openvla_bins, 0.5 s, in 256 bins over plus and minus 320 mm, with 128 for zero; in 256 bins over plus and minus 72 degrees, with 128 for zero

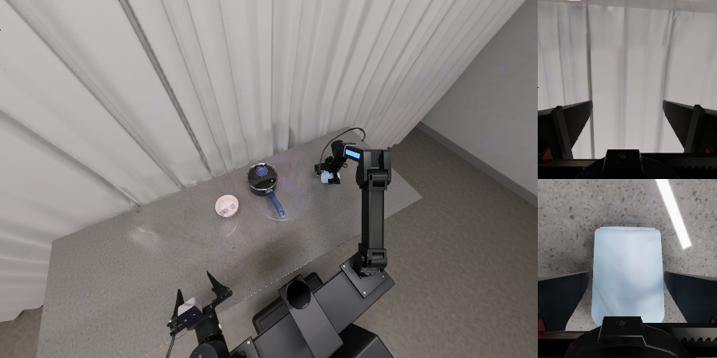R 341 -11 1004, -3 51 86, -4 86 -51, 82. L -216 308 518, -52 -64 56, -85 47 -25, 85. Camera 884, 0 -52 -85

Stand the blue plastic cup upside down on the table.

129 128 128 129 96 147 246 128 128 128 128 128 128 255
